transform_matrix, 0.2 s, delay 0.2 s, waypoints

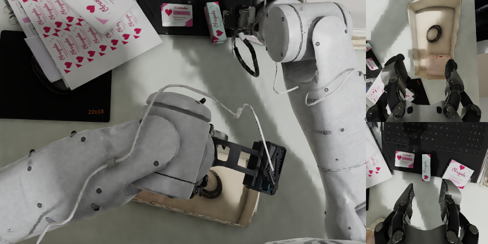R 533 -66 141, 55 10 -83, 16 -99 -1, 49. L 247 28 177, 4 -38 -92, -94 29 -16, 72. Camera 153 188 854, 23 -18 -96, -5 -98 18
right matrix: 0.822 0.160 0.546 0.533 0.127 -0.987 0.098 -0.066 0.555 -0.012 -0.832 0.141; gripper: 0.049
left matrix: -0.325 -0.945 0.042 0.247 -0.881 0.286 -0.378 0.028 0.345 -0.160 -0.925 0.177; gripper: 0.072

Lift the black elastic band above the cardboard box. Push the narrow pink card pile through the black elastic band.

right matrix: 0.856 0.158 0.493 0.537 0.135 -0.987 0.083 -0.060 0.500 -0.004 -0.866 0.110; gripper: 0.048
left matrix: -0.554 -0.830 -0.071 0.238 -0.797 0.553 -0.244 -0.009 0.241 -0.079 -0.967 0.147; gripper: 0.066
